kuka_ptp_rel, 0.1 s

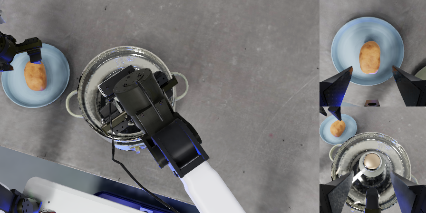R joints 52 114 115 -52 0 -1, 334 104 225, 37 47 -80, 79 -62 0, 65. L joints 20 111 94 -70 4 -9, 355 417 103, 4 -5 -100, 50 -87 7, 74. Camera 208 2 799, 20 6 -98, 29 -96 0

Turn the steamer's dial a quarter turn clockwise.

R: PTP_REL {A1 0.77, A2 -4.21, A3 -7.91, A4 5.25, A5 1.48, A6 1.12}
R: GRIP(66.3)
L: PTP_REL {A1 -0.16, A2 -1.71, A3 -1.51, A4 0.11, A5 0.70, A6 -0.19}
L: GRIP(67.7)
